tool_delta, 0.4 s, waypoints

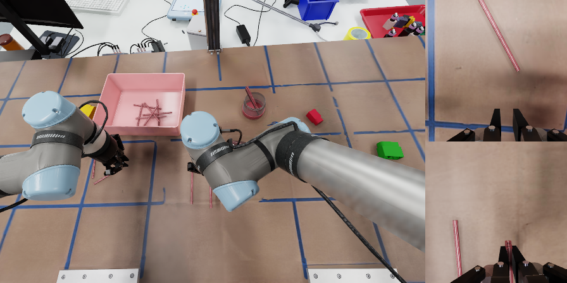R -44 653 179, 0 100 0, 100 0 3, 7. L -326 609 206, 0 100 0, -9 0 100, 15. Camera 704, -5 91 41, 100 5 0

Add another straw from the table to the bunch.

R499447524500500501493 L569536491500500441501
